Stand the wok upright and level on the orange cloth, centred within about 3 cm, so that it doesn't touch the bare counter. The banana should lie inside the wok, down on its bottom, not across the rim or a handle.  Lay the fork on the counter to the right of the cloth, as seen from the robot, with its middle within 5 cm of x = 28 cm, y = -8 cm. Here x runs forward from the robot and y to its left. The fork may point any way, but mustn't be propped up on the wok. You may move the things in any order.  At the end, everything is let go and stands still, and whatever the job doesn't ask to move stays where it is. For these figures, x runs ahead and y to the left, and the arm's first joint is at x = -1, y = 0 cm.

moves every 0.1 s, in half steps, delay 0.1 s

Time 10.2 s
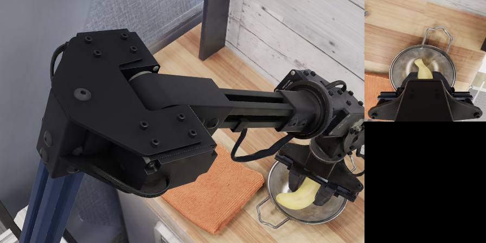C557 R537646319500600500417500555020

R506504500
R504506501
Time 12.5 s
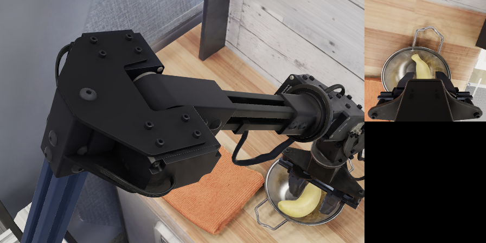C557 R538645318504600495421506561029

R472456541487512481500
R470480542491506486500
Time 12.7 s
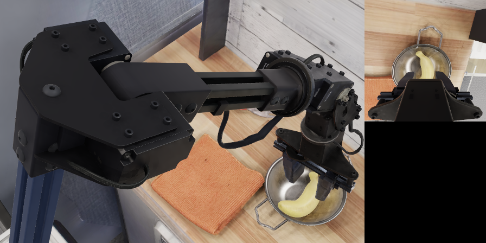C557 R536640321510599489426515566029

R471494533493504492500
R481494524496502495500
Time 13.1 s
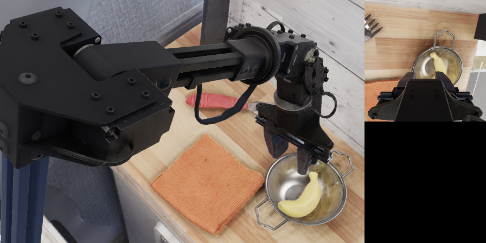C557 R532638326516598485431522569029

R485506518494504494500
R484504516494502496500
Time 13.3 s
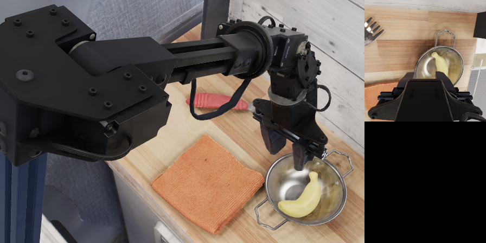C557 R531638328518597483433525570029

R491502510
R494508506497500499500
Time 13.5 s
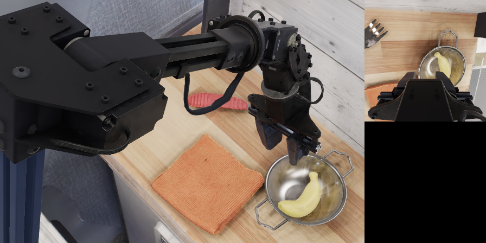C557 R530638329520596482434527571029

R496514506497502499500
R496516506497502497500
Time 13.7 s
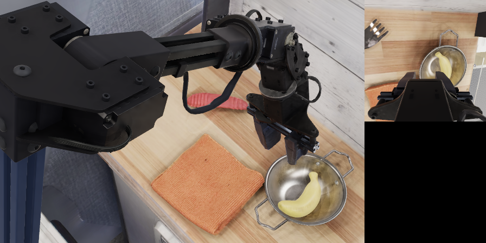C557 R529638329520596481435527571029

R496512506
R497508503
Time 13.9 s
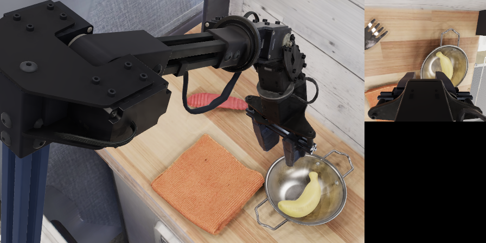C557 R529640329521596480436529571029

R497504505
R497502503
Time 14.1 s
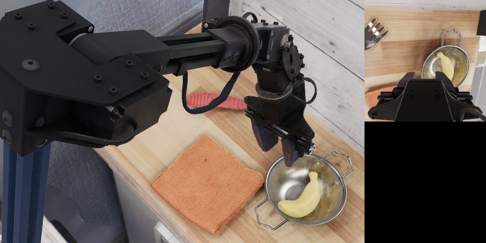C557 R529640330521596480436529571029

R497504503
R497502503
R499502503
hold
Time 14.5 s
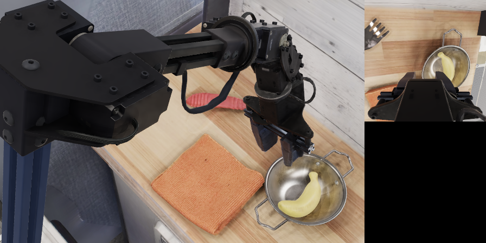C557 R529640330521596480436529571029

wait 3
R499512498
R499522496
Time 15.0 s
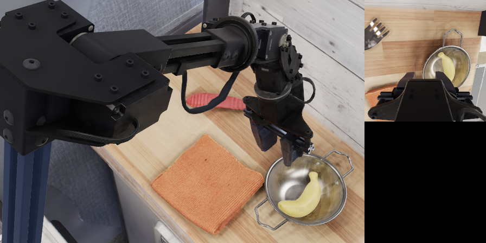C557 R529640330521596480436529571029

R499522496
R501518496
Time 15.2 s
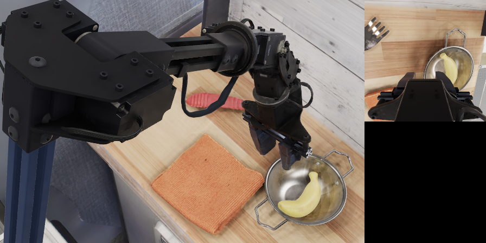C557 R528643330521596480436529571029

R503516497
R501516496
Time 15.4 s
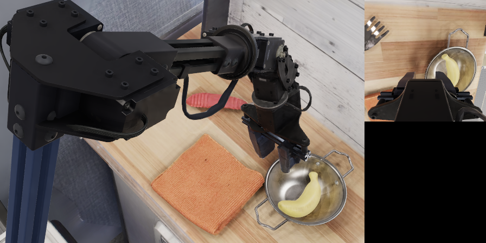C557 R528644330521596480435529571029

R501512496
R501512496
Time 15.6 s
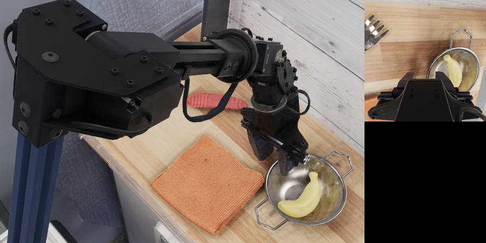C557 R528646329521596480435529570029

R503514497
R503512497
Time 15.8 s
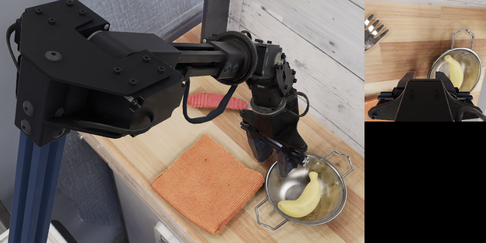C557 R528647329521596480435529570029

R501504497500502500471
R502500499500502500471
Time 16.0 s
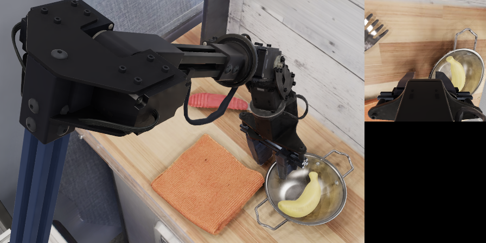C557 R528648329521596480435529570023

R501500497498500501483
R499502498501500502495
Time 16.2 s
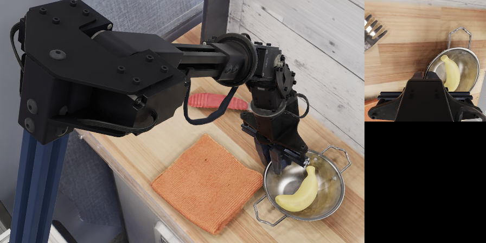C557 R529647329522595480435530570006

R499504498501502502495
R499504498499502503495
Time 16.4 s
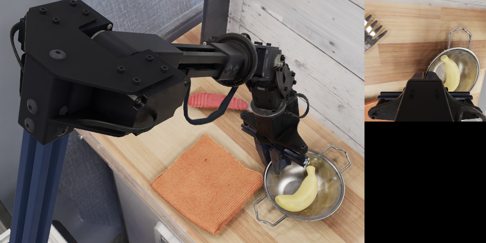C557 R529647329522595480435530570006

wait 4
R498480501
R498456501
R470444504
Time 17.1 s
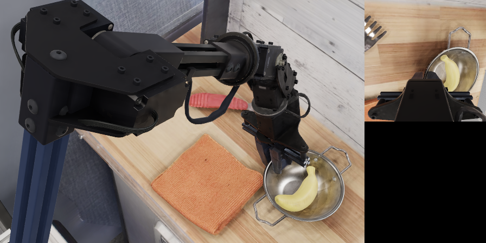C557 R528647329520596478436530571006

R444440509
R429450516504496494496
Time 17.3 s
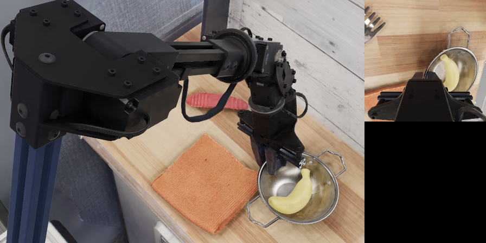C557 R525644328518596476436529571005

R426472519504496494496
R426484512
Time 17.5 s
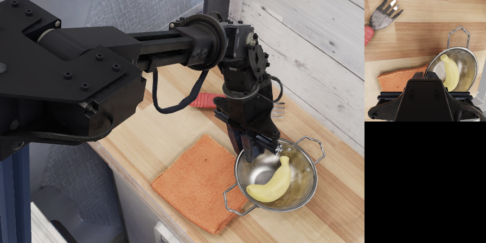C557 R517641330519596477436529571005

R456486508
R463490508503496497496
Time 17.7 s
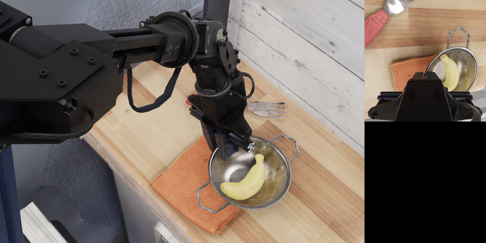C557 R509640331519596478434529570005

R458494508
R455494509
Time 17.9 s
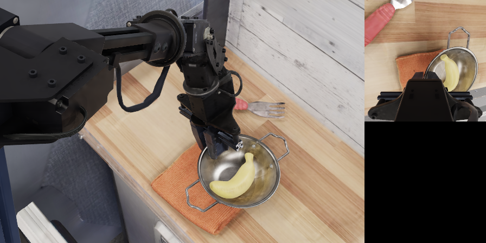C557 R507641331519595477436530571005

R468490511505496496496
R484498508505498496496
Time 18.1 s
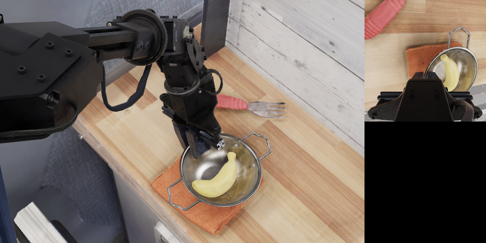C557 R503641331519595477435530570005

R489506504
R490508508
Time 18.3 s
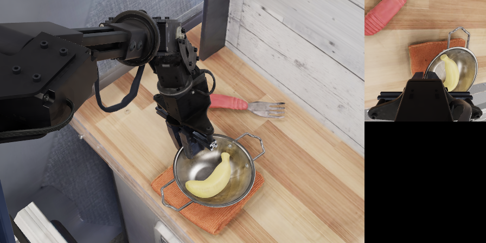C557 R501642331519596477436529571005

R491508505
R494502506
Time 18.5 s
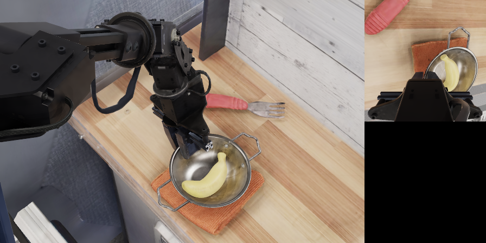C557 R500643332519596479436529571005

R497504503
R499506504
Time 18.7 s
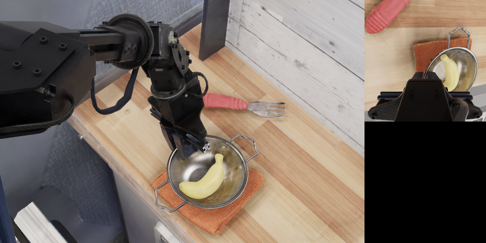C557 R500644332519596479436529571005

R499508504
R499508504
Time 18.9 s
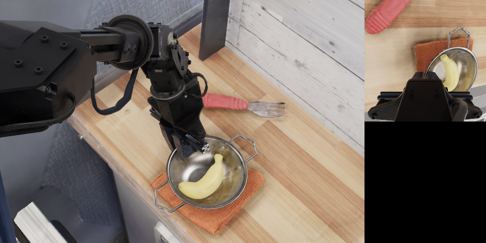C557 R500644332519596479436528572005

R499504504
R499504504
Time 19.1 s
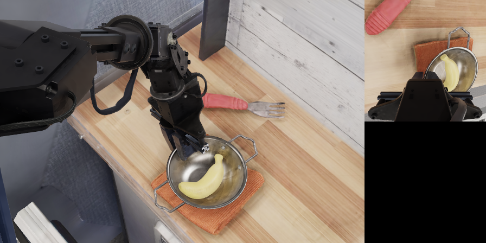C557 R500644332519596479437529572005

R499504504
R499504504
R499504504
R499504503
R499502503
R499504503
R499502504501496497523
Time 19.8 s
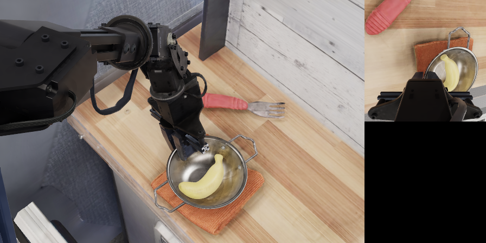C557 R500644332520596479437529572005

R499500504501496497523
R499498503499498498517
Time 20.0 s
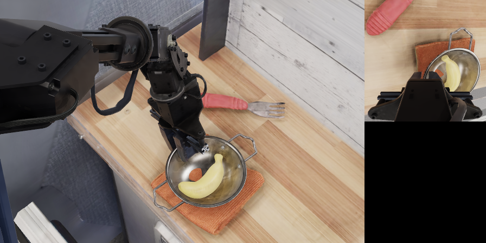C557 R499646332519596479436529571017

R501494504
R501494504
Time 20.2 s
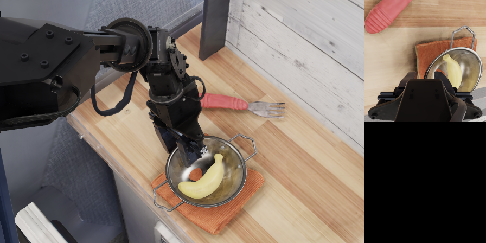C557 R499646332519596479436529571026

R501492504
R501492504
R501494504
R501496502
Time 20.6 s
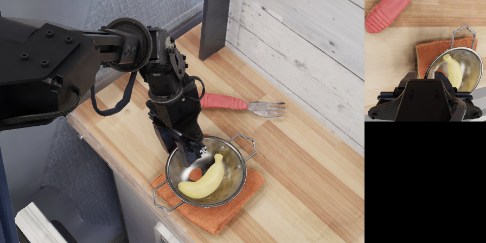C557 R499646332519596478436529571026

hold
hold
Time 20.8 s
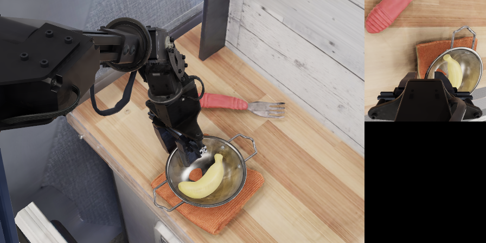C557 R499646332520596478436529571026

hold
R499478503505512503500
R496458506510526503500
R498446511514534504520
